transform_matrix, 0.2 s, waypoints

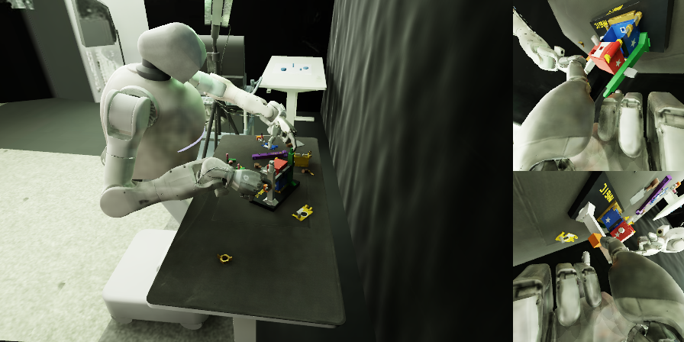R 418 -138 135, 36 52 -77, -84 55 -2, 35, tips -54 -73 197, -51 -116 196, -28 -80 96, -7 -84 89, 10 -90 78. L 492 120 166, -17 -69 -71, 97 -24 0, 92, tips -56 43 197, -58 151 197, -25 77 97, -6 79 93, 13 85 83. Camera 473 -1095 816, -6 84 -53, 100 7 0
right matrix: -0.414 -0.837 0.358 0.418 -0.654 0.547 0.522 -0.138 -0.633 -0.018 -0.774 0.135; gripper: 0.035; thumb: -0.054 -0.073 0.197; index: -0.051 -0.116 0.196; middle: -0.028 -0.080 0.096; ring: -0.007 -0.084 0.089; little: 0.010 -0.090 0.078
left matrix: 0.167 0.970 -0.174 0.492 0.686 -0.241 -0.687 0.120 -0.708 -0.004 -0.706 0.166; gripper: 0.092; thumb: -0.056 0.043 0.197; index: -0.058 0.151 0.197; middle: -0.025 0.077 0.097; ring: -0.006 0.079 0.093; little: 0.013 0.085 0.083

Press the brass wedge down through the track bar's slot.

right matrix: -0.413 -0.838 0.358 0.418 -0.654 0.546 0.523 -0.138 -0.633 -0.018 -0.774 0.135; gripper: 0.037
left matrix: 0.167 0.970 -0.174 0.491 0.686 -0.242 -0.687 0.170 -0.708 -0.005 -0.706 0.187; gripper: 0.095; thumb: -0.056 0.044 0.197; index: -0.057 0.151 0.197
